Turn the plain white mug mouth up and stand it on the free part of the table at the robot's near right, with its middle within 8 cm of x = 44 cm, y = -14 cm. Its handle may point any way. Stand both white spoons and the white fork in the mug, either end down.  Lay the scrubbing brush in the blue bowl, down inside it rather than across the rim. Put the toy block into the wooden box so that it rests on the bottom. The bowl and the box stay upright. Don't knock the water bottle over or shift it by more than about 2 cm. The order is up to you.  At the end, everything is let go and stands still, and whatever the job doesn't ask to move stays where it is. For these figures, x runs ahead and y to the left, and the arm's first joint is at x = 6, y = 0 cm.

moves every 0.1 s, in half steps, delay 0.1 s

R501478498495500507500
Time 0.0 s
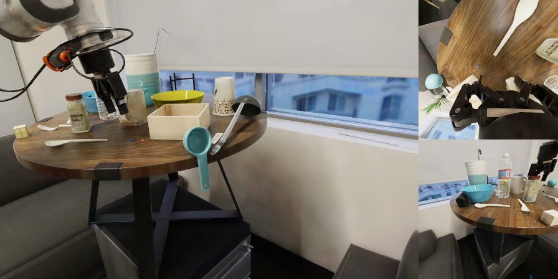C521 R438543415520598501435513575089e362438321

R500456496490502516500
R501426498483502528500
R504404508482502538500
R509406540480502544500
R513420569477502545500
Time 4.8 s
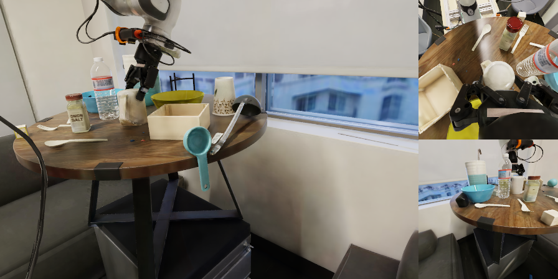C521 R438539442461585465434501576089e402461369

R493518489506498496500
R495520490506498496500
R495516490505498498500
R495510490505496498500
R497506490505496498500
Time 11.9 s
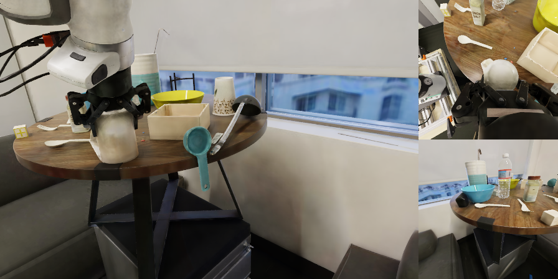C521 R448541379476586545589500547079e358439314

R512506509498504499510
R512502509498504499505
R511494510
R510490512
R509488510
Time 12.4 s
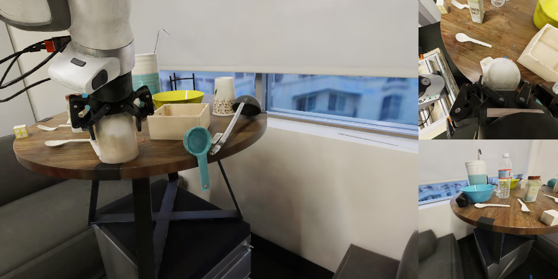C521 R449543379478587544589500545089e358439314

R508490507
R507492505
R502496501
hold
hold
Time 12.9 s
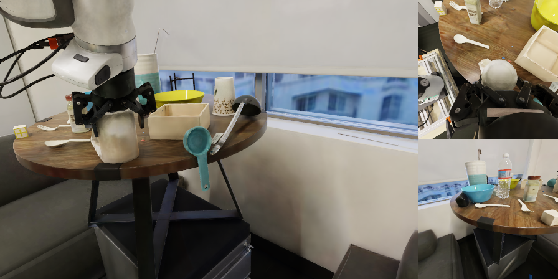C521 R450542380478587544590500545089e359439315

hold
R496498499
R496498499
R496498499
hold
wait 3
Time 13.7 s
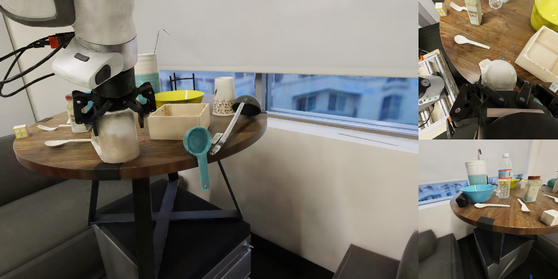C521 R450542380478587544589500545089e359439315

hold
R498500499509500503500
R497498501518500509500
R497498501529500513500
R499498502537498516500
R501500503542496518500
R500500504545496517500
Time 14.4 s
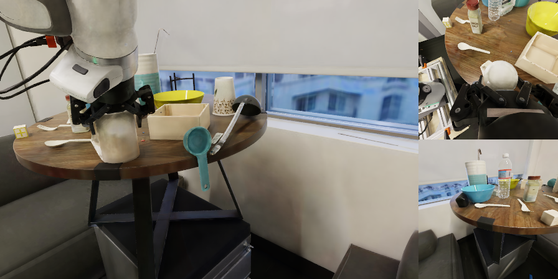C521 R448541380472578556590502543089e362439314

R502500507545496517500
R504502508545496517500
R503504510545494517500
R503506510545496517500
R503512510545496517500
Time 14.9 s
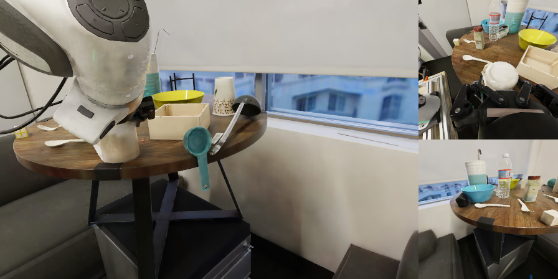C521 R447539381464556574590502543089e370438316

R503516510544496518500
R505520510542496518500
R505522508542498518500
R505526508543498516500
R504528506543498516500
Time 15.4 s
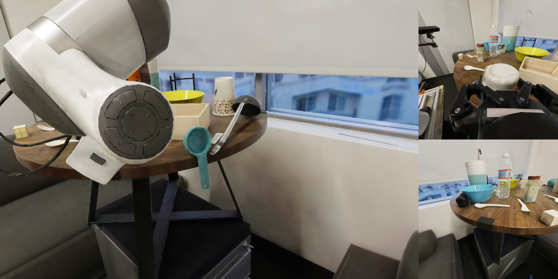C521 R446538383457527586590502544089e387440322

R506528502538500514500
R506526500532500512500
R507520498519500507500
R504514500510500502500
R504508500
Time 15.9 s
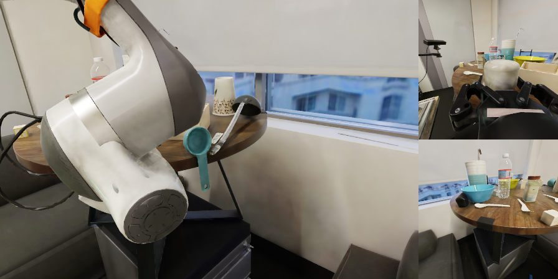C521 R446542384455501589589502545089e405447330

hold
R500500500503500497460
R498502499503502497460
R496504499501502498460
R496504499501502498460
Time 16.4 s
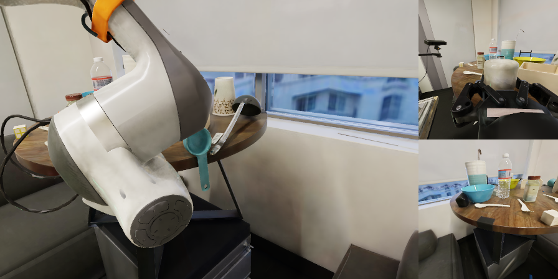C521 R447542384455500589589501545080e406449331

R496504500501502498460
R496504500500502500460
R496506500
R496506500
R496506500
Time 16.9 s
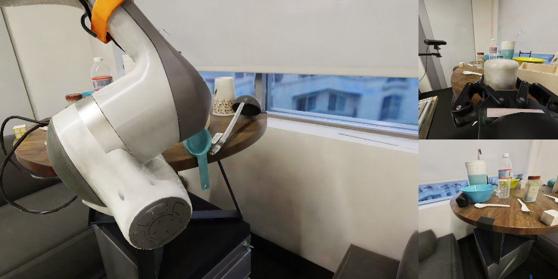C521 R447542384455499589589500545080e406448330

R496506500
R496490500
R496474500
R496444500506498485490
R498416499513498471490
R498418499532500431490
R496430499549500396490
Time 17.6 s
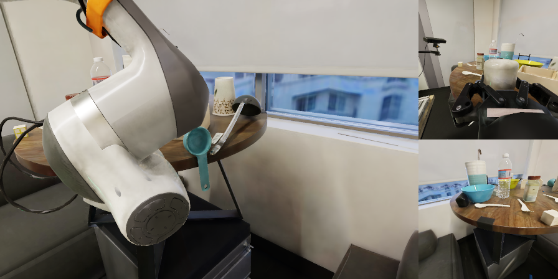C521 R447539384456499590589490544080e405448329

R492450497557500380490
R491468497545498406490
R491476497547498400490
R492478497552498387490
R494478498558498377490
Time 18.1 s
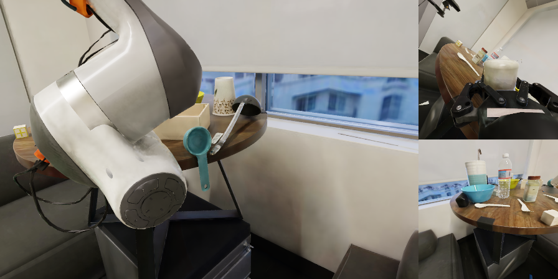C521 R447534384456499590567432532080e401445327

R495478496543498405490
R497476497547498400490
R497476497552498387490
R497476497559498375490
R497476497545496401490
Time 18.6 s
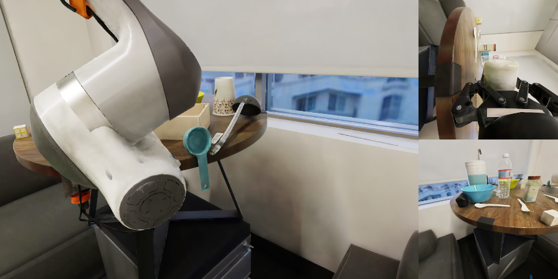C521 R447534385457499590498400498080e401445327

R497476497548496398490
R497476497553496385490
R498476495560498373490
R498476495545498401490
R498476493547498396490
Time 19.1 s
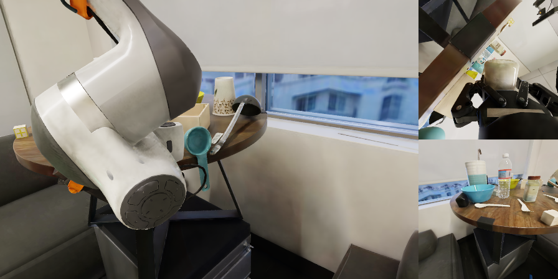C521 R447534385457498590440425470080e401445327

R498476495553496385490
R498490495548496394490
R497506497538496414490
R500516496522496446490
R500522496511496470490
